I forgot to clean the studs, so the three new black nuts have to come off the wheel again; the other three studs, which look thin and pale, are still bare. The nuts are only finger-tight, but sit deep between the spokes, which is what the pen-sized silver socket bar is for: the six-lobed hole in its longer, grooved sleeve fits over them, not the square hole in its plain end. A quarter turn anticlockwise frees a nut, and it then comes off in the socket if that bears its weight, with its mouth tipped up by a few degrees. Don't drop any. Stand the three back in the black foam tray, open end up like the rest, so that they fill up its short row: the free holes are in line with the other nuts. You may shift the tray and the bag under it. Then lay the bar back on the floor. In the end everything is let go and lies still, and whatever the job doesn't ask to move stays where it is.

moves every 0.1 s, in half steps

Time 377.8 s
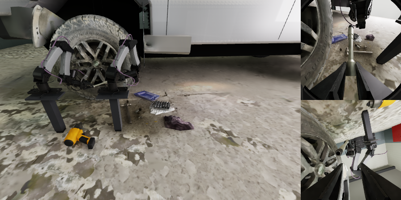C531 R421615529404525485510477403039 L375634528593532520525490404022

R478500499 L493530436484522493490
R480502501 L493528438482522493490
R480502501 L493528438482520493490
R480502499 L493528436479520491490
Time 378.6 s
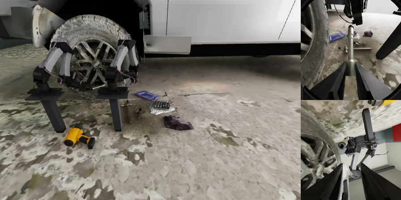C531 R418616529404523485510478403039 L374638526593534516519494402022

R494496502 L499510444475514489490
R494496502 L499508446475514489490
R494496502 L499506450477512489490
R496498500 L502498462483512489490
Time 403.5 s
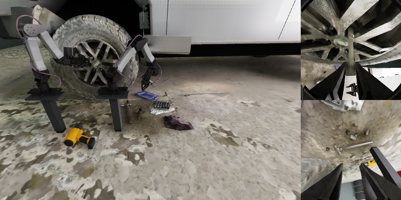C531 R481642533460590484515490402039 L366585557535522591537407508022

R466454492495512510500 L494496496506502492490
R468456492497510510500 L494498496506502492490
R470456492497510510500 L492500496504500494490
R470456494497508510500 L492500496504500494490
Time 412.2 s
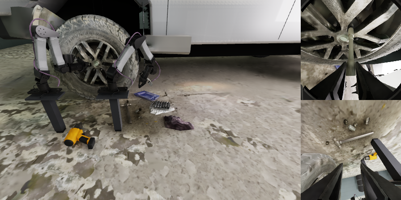C531 R474635532452587485509487401039 L366591548534512593541409497022

L490494466514488541490
L490496464515488547490
L502508460513496547490
L510508459511504547490
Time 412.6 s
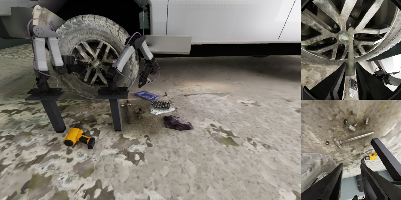C531 R474635532452587485509487401039 L367592541530515594561421493022

L516506465508520538490
L521504473506534528490
L523508475503546524490
L527514477503554524490
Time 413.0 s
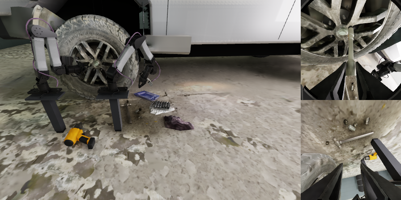C531 R474635532452587485509487401039 L368594537538517591570431484022

L527516475503554522490
L527514475503554520490
L525516477503552518490
L521522479503550518490
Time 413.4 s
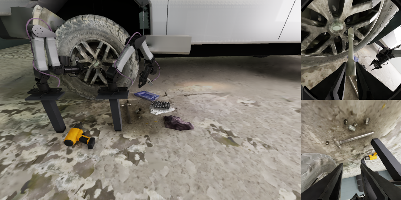C531 R474635532452587485509487401039 L368596536555520581572440466022

R474484499496508508500 L519530477503548518490
R446468499491514517500 L517540477501548518490
R448468497491514517500 L519528479501538512490
R428456494489516523500 L523518481507542510490
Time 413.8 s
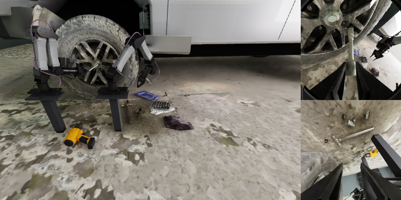C531 R471634532449584484506485401039 L367602534564527572572446457022

R418446496489520527500 L525516483511546509490
R432448498491518523500 L521514487508540508490
R426440502493516526500 L521520483510542507490
R420436504496514530500 L523524477510548507490
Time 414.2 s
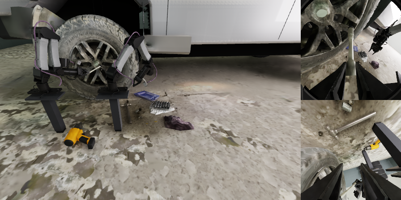C531 R462631531439577483501480402039 L368605533572528563568452444022

R430442502498512528500 L519524479508540506490
R422442500496510534500 L519528477510542505490
R416440501496510540500 L520536471512548505490
R430446500498508532500 L517526475510542501490
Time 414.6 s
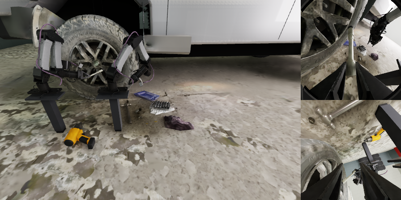C531 R452626531426566485500477403039 L369613531580531551560459431022

R420448496498504538500 L514532471512544501490
R414448495498504544500 L516538465514548501490
R401448491499502552500 L518560457516554503490
R393450488495502558500 L515572449514556503490
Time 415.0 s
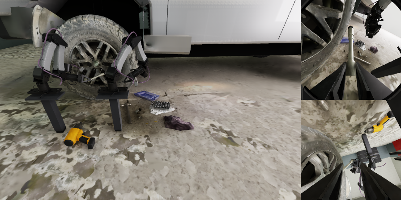C531 R441621531416552485504478403039 L370621530586531539548469418022

R395454486495504556500 L517572443514556501490
R403456487495506550500 L515564441512552499490
R419456492496506542500 L513558437506548498490
R446464497498506530500 L509540441496536494490
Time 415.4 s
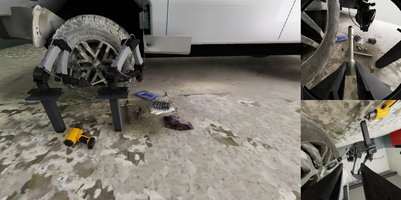C531 R430619529408535483510478403039 L372629528591531528535483408022

R456472496495506522500 L507534444490532493490
R460476494495506516500 L507532444486528493490
R458480492493506514500 L505532446484528493490
R460484492495504512500 L505532444480526493490
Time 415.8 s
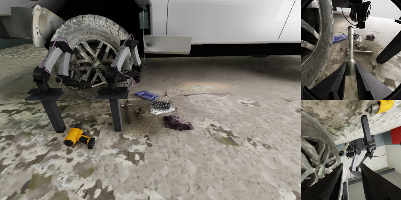C531 R424617529405528484510478403039 L373634526592531522526491404022

R466486496497504510500 L505528444477524491490
R472490498499504510500 L503526444475522491490
R472490498498504508500 L503524442475522491490
R472492498498504508500 L503522444475522491490
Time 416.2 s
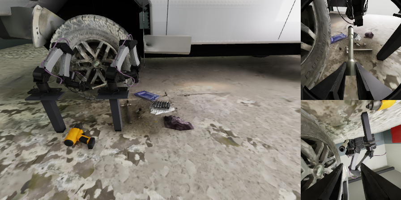C531 R421617528405526484511478403039 L373637525593532518521495402022

R476492497498504508500 L503520446473520489490
R482492499498504506500 L503514446469518490490
R486492499498504506500 L501510446467516490490
R488492497496504506500 L501504448467514488490
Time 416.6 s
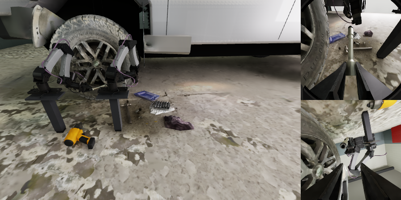C531 R420617528404525484511479403039 L373639525593533517519497402022

R488492497496504504500 L501502450467514488490
R488492495496504504500 L501502452469512488490
R492494496 L501502452469512488490
R496494502 L502502456469512490490
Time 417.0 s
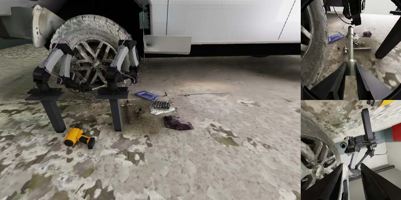C531 R418617528404523485510477403039 L373639523594532514517494402022

R498496504 L502502462473510491490
R500496502 L502500468478508493490
L503500476484506493490
L503500484488504497490
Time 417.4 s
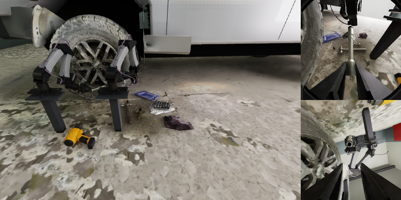C531 R418617528404523486509478403039 L373639520595530509514487402022

L501500490492502498490
L500500496
hold
hold
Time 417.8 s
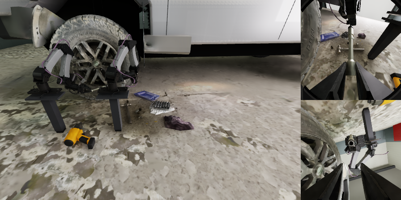C531 R418617528404523486509478403039 L373640518595529507512482402022

hold
L500498504
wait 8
R486514493
R473530487
R473532487
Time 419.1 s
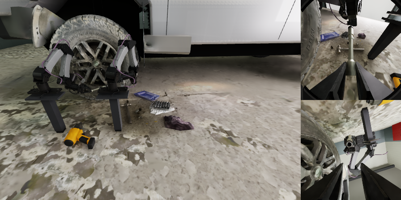C531 R416617526404522484511477403039 L373640518595529507512482402022

R474538493502500502500
R478542497
R478544495
R477544491
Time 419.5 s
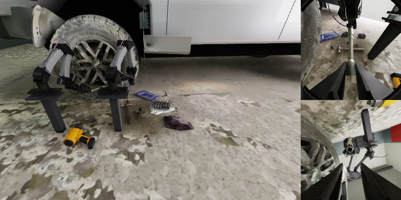C531 R413620525404523483512479403039 L373640518595529507512482402022

R479540491
R482538493
R486534495
R486534495
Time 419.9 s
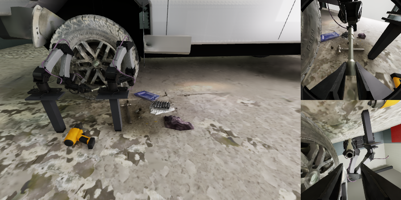C531 R411623525404523483512479403039 L373640519595529507512482402022

R484532493
R483532491
R488528493
R492526496
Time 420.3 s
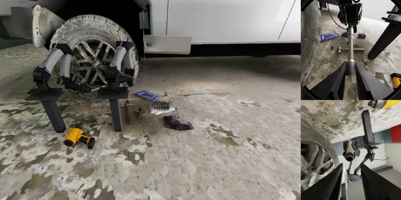C531 R409624524404523483512479403039 L373640519595529507512482402022

R494522496
R494520496
R494520494
R494520494
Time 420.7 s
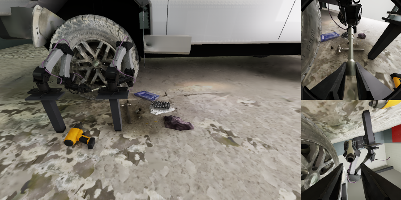C531 R409625524404523484511479403039 L373640519595529507512482402022

R496516494
R496510498
R498504502
hold
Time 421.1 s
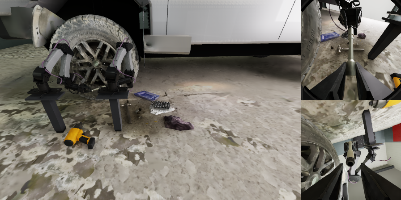C531 R409627524404522485511478403039 L373640519595529507512482402022

hold
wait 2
R498502500500500500493
R494504500500500500493
R492506498500500500495
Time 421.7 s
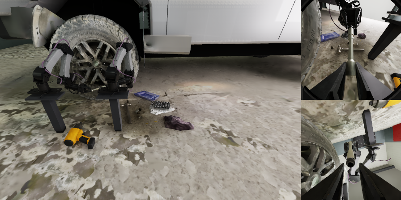C531 R408627524404522485510478403033 L373640519595529507512483402022

R490506499
R494504498500500500467
R496502500500500500467
R500502500500500500479
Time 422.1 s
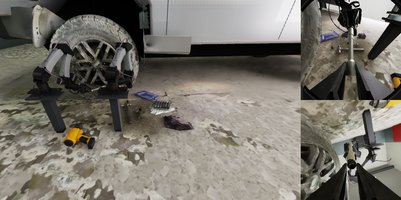C531 R407628524404522485511478403021 L373640519595529507512483402022

R500500500500500500479
R500500500500500500479
R506496498
R512490495500498500490
R518488497
R524484497
R532482496
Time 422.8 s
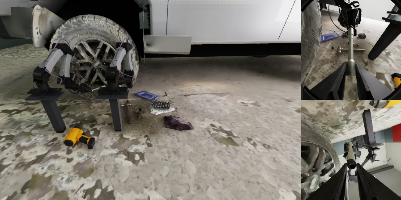C531 R408628524404521484511478403021 L374639519595529507512483402022

R540482496496496500490
R546480494496494500490
R550478491496490500490
R564482497496494498490 L502482506502488508490
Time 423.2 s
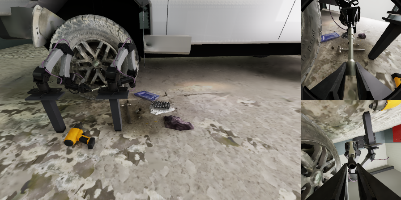C531 R414626525404522485510479403021 L374639519595529507512483402022

R578488504500498496490 L503462514507476514490
R562490501 L503464514509476514490
R564500493501492490490 L505462522511474513490
R569508486501486484490 L504464530511468517490
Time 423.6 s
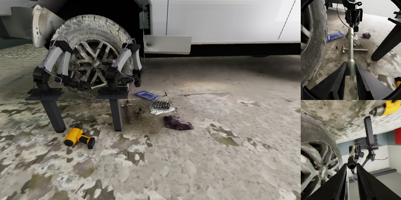C531 R425627528405527488508482402021 L374633520592535518524488404022

R571512486503484482490 L502464528509468518490
R581518488507484478490 L502458530511466517490
R585522483507484476490 L500462534511464517490
R585524485507482474490 L496464534509462518490
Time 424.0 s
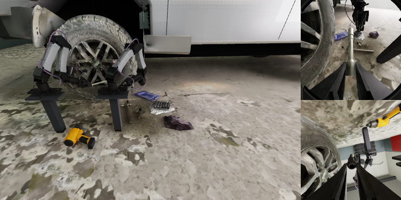C531 R437630529409539485510485402021 L375626522586541531536495407022

R591528487510480471490 L496464534509460518490
R594532489512480469490 L494468532507458520490
R591534487512480469490 L492472530505458520490
R593536487512480467490 L488474531505456522490
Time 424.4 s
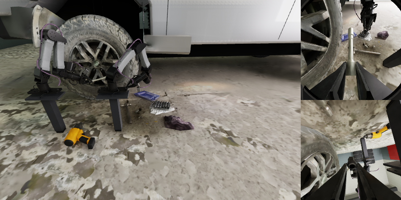C531 R449634530417552483514489401021 L376618524578545545548504412022

R596538489512480467490 L484476531503454522490
R596538491514482467490 L482480529503454522490
R598540493514482467490 L479480527501454522490
R600540493514482467490 L477482527501452524490
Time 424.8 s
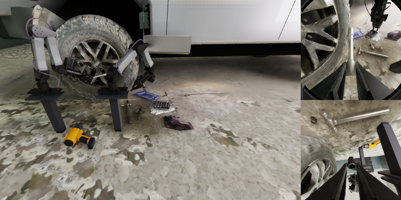C531 R462640530426565483518494402021 L377612526566549557560512420022

R600540495514480467490 L478480529503452522490
R602540494514480465490 L482472537505452522490
R604538494516480465490 L482466541507450522490
R602538494516482465490 L482462541509452520490
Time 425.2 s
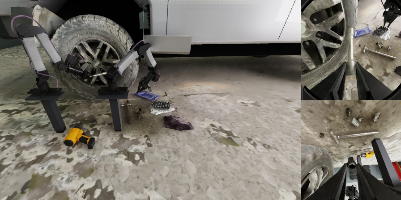C531 R473644530437575483523497403021 L377609526554554564567518428022

R606538496516482463490 L480458539509450520490
R608540498516482463490 L478458537509450522490
R608540502516482463490 L480456535509450522490
R612540502516482461490 L480450535511450519490
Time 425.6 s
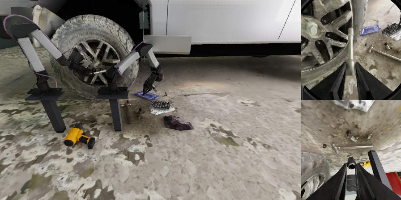C531 R485650531449585486528501404021 L378604529538558572575525439022

R614538502516480461490 L478446535511450519490
R612536504516482461490 L476444533511450519490
R616536506516482459490 L476440533511450521490
R618536506516482459490 L476440531511450523490
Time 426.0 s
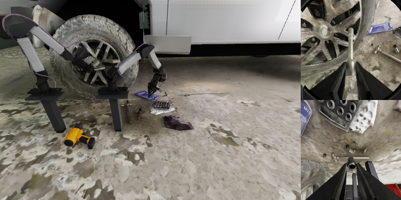C531 R499656531464593491534504406021 L379596532520560577582533453022

R618534506516482459490 L474444529511452525490
R623534507518482459490 L469452526508452528490
R625534507518482457490 L465456522506452532490
R625532509518482457490 L465456522506452532490
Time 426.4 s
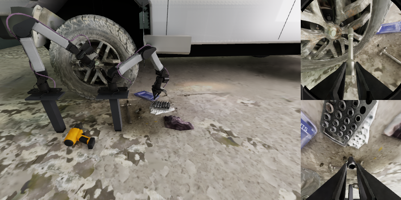C531 R511662531478598496540506409021 L380589535503563578586538465022

R627532509518484455490 L467450522506452532490
R629534511518484455490 L465448522506454534490
R621530511516486457490 L463448520506456536490
R611536512514486461490 L457458528510464534490
